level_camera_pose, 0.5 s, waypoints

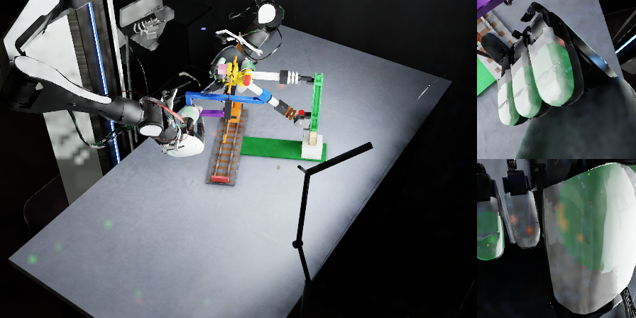R -105 938 1129, 63 -4 77, -11 -99 3, 11, tips 34 90 71, 35 54 74, 22 75 8, 38 73 -4, 53 71 -16. L -18 901 1169, 16 33 -93, -68 72 14, 38, tips 26 -105 80, 26 -41 82, 19 -74 16, 36 -73 4, 52 -73 -7. Camera 1044, 0 70 71, 100 0 0
R474734532563496577489401503011t500500500i500500500m500500500r500500500l500500500 L495725542516533407432572514038t500500500i500500500m500500500r500500500l500500500

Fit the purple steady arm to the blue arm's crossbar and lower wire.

R474735532564501577500400501000 L495725542516532407431572513045t500501500i500499500
